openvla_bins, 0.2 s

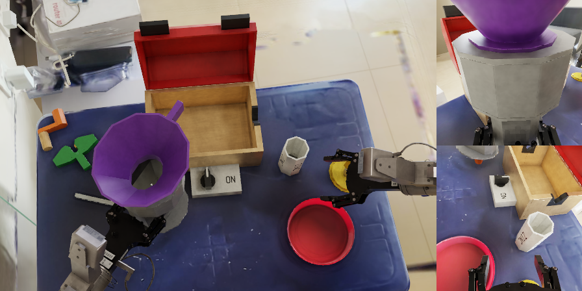R 209 62 939, -75 5 66, 13 -97 22, 67. L -123 100 883, 52 -71 47, 85 49 -20, 54. Camera 988, 0 -36 -93

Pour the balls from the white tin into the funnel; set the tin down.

123 118 136 122 125 153 246 128 128 128 128 128 128 139
